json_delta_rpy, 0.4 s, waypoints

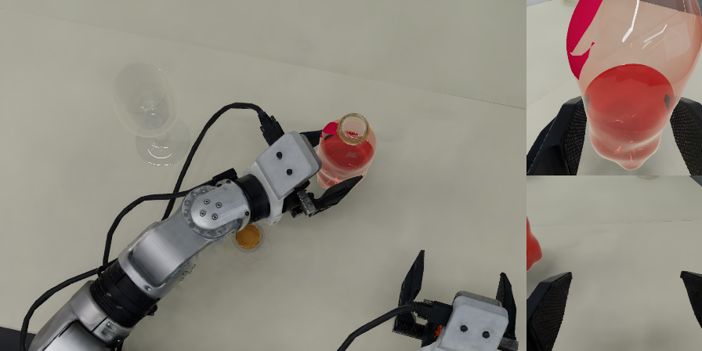R 291 -215 120, 94 -4 -33, -4 -100 1, 81. L 391 -69 92, 63 -73 -26, -75 -66 2, 55. Camera 150 -38 847, 26 6 -96, 23 -97 0

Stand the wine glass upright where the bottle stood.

{"right": {"position": {"x": -4.9, "y": -19.3, "z": 1.7}, "rotation": {"roll": 0.6, "pitch": -0.5, "yaw": -2.0}, "grip": 1.00}, "left": {"position": {"x": 21.1, "y": -16.0, "z": -4.9}, "rotation": {"roll": 0.6, "pitch": 0.2, "yaw": -0.9}, "grip": 0.17}}
